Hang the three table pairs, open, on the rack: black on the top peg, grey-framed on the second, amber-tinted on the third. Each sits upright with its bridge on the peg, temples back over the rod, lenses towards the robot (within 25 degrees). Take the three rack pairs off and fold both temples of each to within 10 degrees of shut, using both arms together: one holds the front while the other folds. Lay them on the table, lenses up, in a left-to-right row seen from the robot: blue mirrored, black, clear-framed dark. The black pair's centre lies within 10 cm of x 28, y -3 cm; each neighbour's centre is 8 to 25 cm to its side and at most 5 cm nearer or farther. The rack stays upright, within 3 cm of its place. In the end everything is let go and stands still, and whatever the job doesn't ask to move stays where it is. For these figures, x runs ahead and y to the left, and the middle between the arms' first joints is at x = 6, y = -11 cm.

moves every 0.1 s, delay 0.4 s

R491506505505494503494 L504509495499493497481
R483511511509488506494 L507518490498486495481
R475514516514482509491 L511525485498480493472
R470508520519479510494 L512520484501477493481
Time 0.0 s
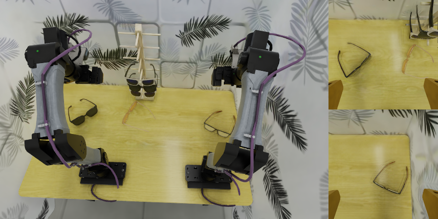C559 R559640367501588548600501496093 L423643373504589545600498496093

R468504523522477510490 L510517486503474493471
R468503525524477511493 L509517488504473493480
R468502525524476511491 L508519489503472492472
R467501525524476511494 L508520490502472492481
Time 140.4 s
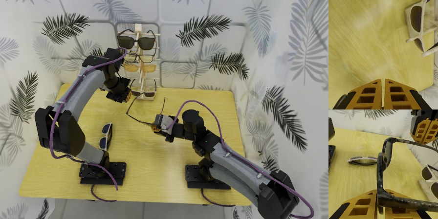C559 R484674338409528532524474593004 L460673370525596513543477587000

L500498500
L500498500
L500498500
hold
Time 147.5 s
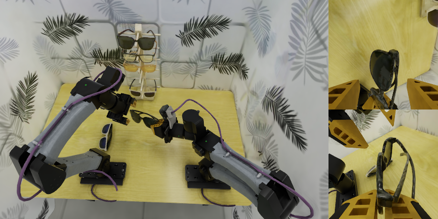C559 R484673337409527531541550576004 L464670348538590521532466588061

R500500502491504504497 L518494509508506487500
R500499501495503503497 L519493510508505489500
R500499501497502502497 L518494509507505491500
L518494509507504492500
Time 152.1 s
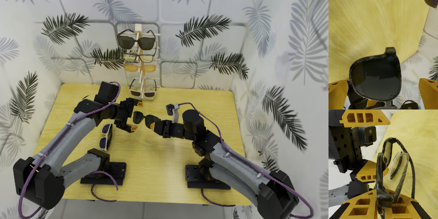C559 R484673338409527532538583540004 L473678351559576528527449582081

hold
hold
hold
hold
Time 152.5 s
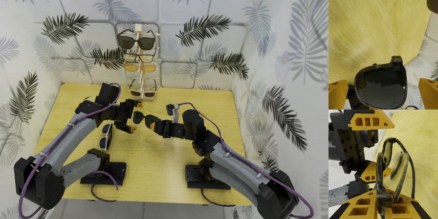C559 R484673338409527532538583540004 L471681351557577529527450582081

L500500499500500499466
L500500499500500499466
L500499499500500499482
L500498500500500499492
L500498500500500499492
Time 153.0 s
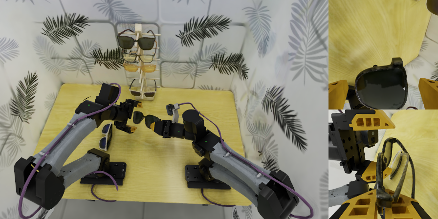C559 R484673338409527532538583540004 L471681351557577529527450582073

L500498500500500499492
L501498499
L501498499
L501498499
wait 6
R501500500500500500514
R500500500500500500507
hold
hold
hold
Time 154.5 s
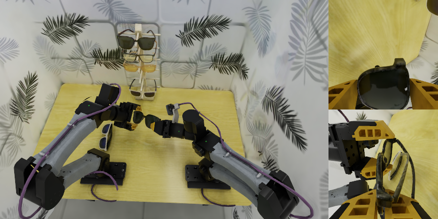C559 R484673338409526532538583540005 L471681351557577529527450582055

hold
hold
R514496494
R527492489
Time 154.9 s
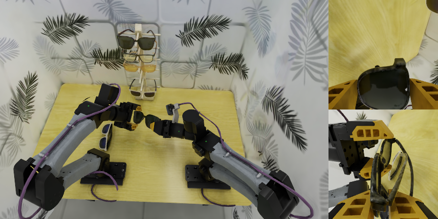C559 R484673338409526532538583540012 L472681351558576529527449582055

R532506492
R527523494497496498500
R513541499495493497489
R506550503494493497489
R489533503497493499500
R477508505504493502500
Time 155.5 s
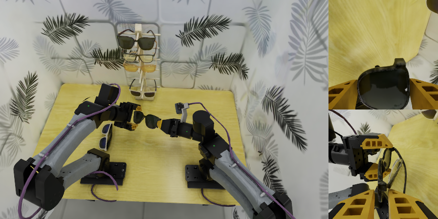C559 R493669339410521539538582542012 L472681351558576529526449582055

R472481504510495504500
R474472503510498505500
R484475505507502504500
R492476509506503504500
